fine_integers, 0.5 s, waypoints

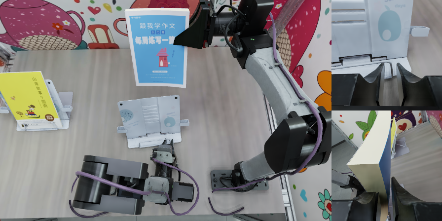R 351 -2 356, 3 100 0, 90 -3 -44, 14. L 138 20 43, 99 -13 -10, -12 -98 13, 20. Camera -23 28 810, 35 0 -94, -2 -100 -1
35083,-158,35597,-14049,-8513,-8908,1397,13844,2004,4297,22049,1,19843,1969

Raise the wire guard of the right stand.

35076,-156,35616,-14044,-8519,-8915,0,12473,2020,4539,22568,650,18710,1990
